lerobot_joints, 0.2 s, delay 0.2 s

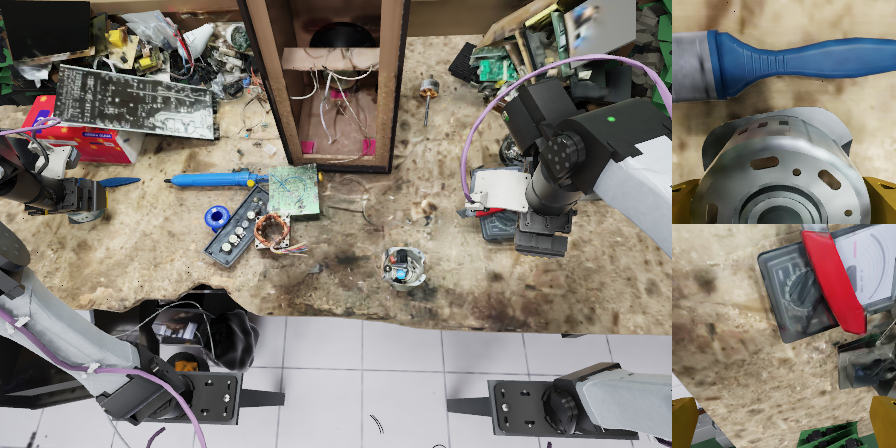R joints 19 84 72 -72 15 -60, 266 -260 171, 18 -21 -96, 96 -17 21, 86. L joints 40 119 84 -42 9 33, 353 570 42, 27 3 -96, 9 -100 -1, 73. Camera 0 -6 726, 41 7 -91, 3 -100 -7
{"right_j1.pos": 19.3, "right_j2.pos": 83.9, "right_j3.pos": 71.9, "right_j4.pos": -72.3, "right_j5.pos": 14.8, "right_j6.pos": -60.3, "right_grip.pos": 92, "left_j1.pos": 39.6, "left_j2.pos": 119.3, "left_j3.pos": 84.4, "left_j4.pos": -42.0, "left_j5.pos": 8.5, "left_j6.pos": 33.3, "left_grip.pos": 78}

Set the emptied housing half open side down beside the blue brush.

{"right_j1.pos": 19.3, "right_j2.pos": 83.9, "right_j3.pos": 71.9, "right_j4.pos": -72.3, "right_j5.pos": 14.8, "right_j6.pos": -60.3, "right_grip.pos": 92, "left_j1.pos": 39.7, "left_j2.pos": 121.4, "left_j3.pos": 82.5, "left_j4.pos": -39.7, "left_j5.pos": 6.9, "left_j6.pos": 31.7, "left_grip.pos": 34}
